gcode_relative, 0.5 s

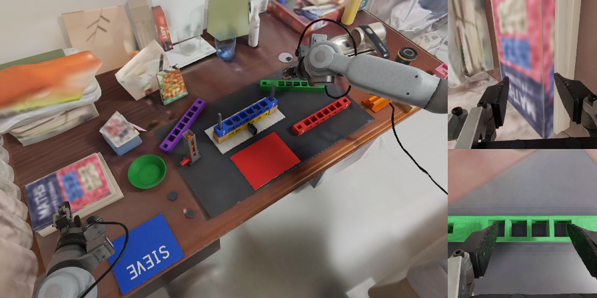R 791 -244 64, 50 -27 -82, -47 -88 0, 72. L 643 565 79, 84 10 -54, -54 -4 -84, 46. Camera 231 308 814, 47 -22 -86, -44 -90 -1

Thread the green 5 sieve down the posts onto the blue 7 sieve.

T1 G91 G1 X5.5 Y-0.4 Z-15.9 A0.0 B0.0 C0.0 S72.9
T2 G91 G1 X0.0 Y0.0 Z0.0 A0.0 B0.0 C0.0 S45.7
